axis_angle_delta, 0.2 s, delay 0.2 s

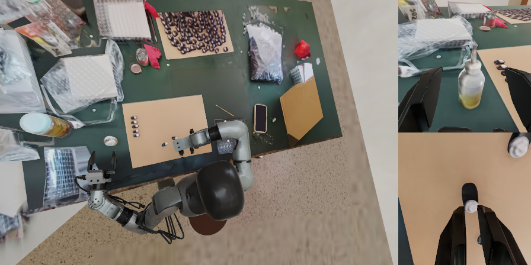R 183 -22 22, 0 -1 -100, 100 9 0, 11. L 191 341 120, 97 -20 -14, -20 -98 2, 61. Camera 176 168 847, 5 -29 -95, -17 -95 28

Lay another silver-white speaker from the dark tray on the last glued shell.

right position: 0.0 0.0 0.0; rotation: -0.01 0.04 1.00 0.5; gripper: 2.7
left position: 0.0 0.0 0.0; gripper: 6.2
